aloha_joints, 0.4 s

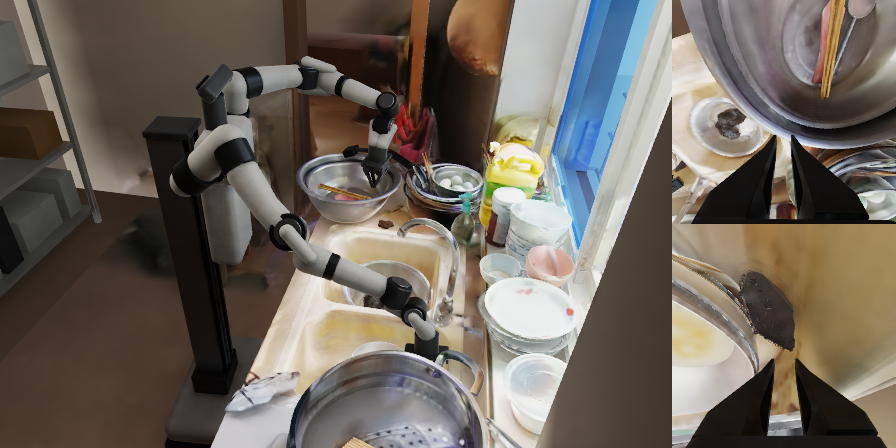R joints -41 22 -14 -41 -70 1 -68, 568 -431 102, 7 -33 -94, 99 -8 10, 25. L joints -76 47 -67 -84 -47 -80 -47, 409 188 291, -4 2 -100, 35 94 0, 17. Camera 444 -1289 1143, -9 82 -56, 99 11 0
[-1.325, 0.817, -1.162, -1.474, -0.817, -1.397, -0.823, 0.18, -0.713, 0.382, -0.246, -0.715, -1.222, 0.024, -1.189, 0.28]

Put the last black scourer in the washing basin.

[-1.325, 0.817, -1.162, -1.474, -0.817, -1.397, -0.823, 0.20, -0.723, 0.387, -0.273, -0.714, -1.198, 0.030, -1.195, 0.28]
